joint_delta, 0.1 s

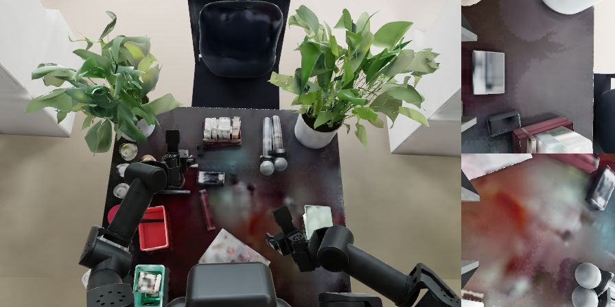R joints -4 -62 39 -137 -85 47 -50, 274 -161 114, 42 21 -88, 45 -89 0, 64. L joints -33 24 -32 -77 64 53 37, 561 188 54, 53 -2 -85, -3 -100 0, 79. Camera 68 -10 1328, 37 1 -93, 0 -100 -1

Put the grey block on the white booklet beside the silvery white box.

R500500500500500500500501 L483498494523496501490502
